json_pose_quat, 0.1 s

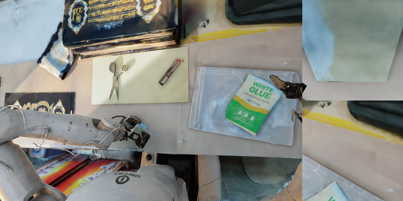R 455 -442 237, 89 37 -27, 39 -92 2, 120. L 227 154 16, -1 0 -100, -87 49 1, 103. Camera 300 -199 818, 8 30 -95, 3 -95 -30
{"right": {"position": [0.455, -0.442, 0.237], "rotation": [0.115, -0.779, -0.165, -0.595], "gripper": 0.120}, "left": {"position": [0.227, 0.154, 0.016], "rotation": [0.001, 0.503, -0.864, -0.004], "gripper": 0.103}}

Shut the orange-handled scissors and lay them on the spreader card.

{"left": {"position": [0.236, 0.157, 0.040], "rotation": [0.002, 0.488, -0.873, -0.001], "gripper": 0.104}}
